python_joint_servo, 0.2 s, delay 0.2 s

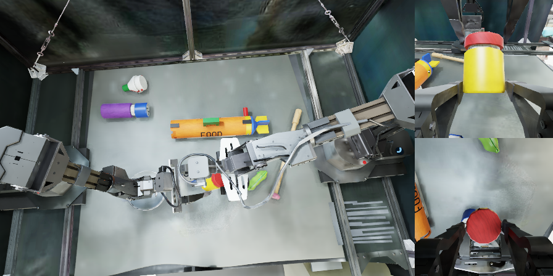R joints 10 2 15 -3 57 12, -68 -59 152, -1 28 -96, -100 -1 1, 52. L joints -16 26 46 -20 -68 6, -70 -17 97, 2 -100 -8, -100 -2 1, 52. Camera -181 -17 835, 32 -1 -95, -9 -100 -1
right.servo_j([0.172, 0.032, 0.255, -0.054, 0.989, 0.203])
right.gripper.move(0.052)
left.servo_j([-0.283, 0.446, 0.800, -0.344, -1.180, 0.106])
left.gripper.move(0.052)

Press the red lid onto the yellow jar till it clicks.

right.servo_j([0.171, 0.001, 0.307, -0.059, 0.912, 0.208])
right.gripper.move(0.036)
left.servo_j([-0.281, 0.448, 0.801, -0.344, -1.177, 0.107])
left.gripper.move(0.036)
